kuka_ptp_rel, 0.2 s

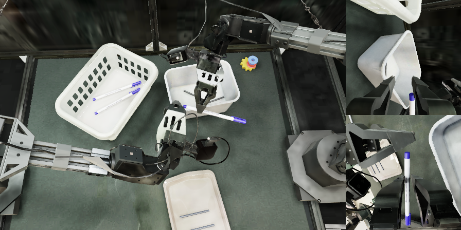R joints -40 11 12 34 78 -30, 138 -116 155, -51 27 -81, 77 -27 -58, 8. L joints -6 34 -5 70 67 -18, 148 -55 139, 83 -27 -49, 45 -19 87, 24. Camera -154 -27 796, 40 -2 -92, -5 -100 1

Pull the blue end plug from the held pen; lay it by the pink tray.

R: PTP_REL {A1 -0.06, A2 -0.11, A3 0.18, A4 0.05, A5 -0.09, A6 0.01}
R: GRIP(0.0)
L: PTP_REL {A1 0.02, A2 -0.03, A3 -0.04, A4 -0.05, A5 0.02, A6 0.11}
L: GRIP(24.4)
